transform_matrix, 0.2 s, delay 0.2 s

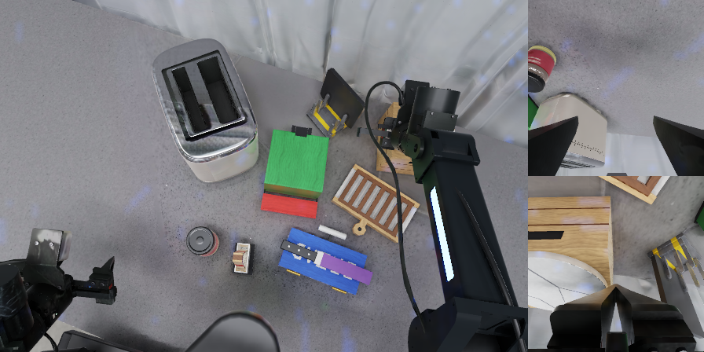R 584 -178 120, 49 7 -87, -14 99 0, 0. L 177 297 189, 55 10 -83, -18 98 0, 83. Camera 245 5 797, 25 7 -97, 27 -96 0
right matrix: -0.864 -0.136 0.485 0.584 -0.117 0.991 0.071 -0.178 -0.490 0.004 -0.871 0.120; gripper: 0.000
left matrix: -0.813 -0.182 0.552 0.177 -0.153 0.983 0.099 0.297 -0.561 -0.004 -0.828 0.189; gripper: 0.083

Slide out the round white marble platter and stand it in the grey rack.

right matrix: -0.866 -0.124 0.485 0.584 -0.106 0.992 0.063 -0.180 -0.489 0.003 -0.872 0.119
left matrix: -0.814 -0.182 0.551 0.177 -0.152 0.983 0.100 0.296 -0.560 -0.003 -0.828 0.189
